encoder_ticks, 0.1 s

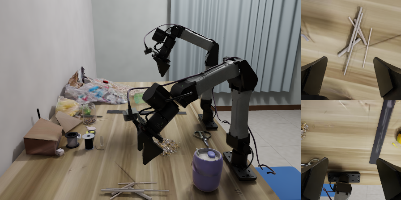R joints -10 86 110 -87 -6 -10, 281 -276 306, 46 2 -89, 1 -100 -1, 87. L joints 20 94 75 -27 6 8, 408 371 163, 68 13 -72, 17 -99 -2, 87. Camera 424 1114 597, -6 -95 -31, -100 6 0
1929,3031,3299,1063,1984,1937,87,2280,3116,2897,1735,2120,2143,87

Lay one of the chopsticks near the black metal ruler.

1929,3031,3299,1063,1984,1937,87,2286,3124,2895,1749,2140,2139,87
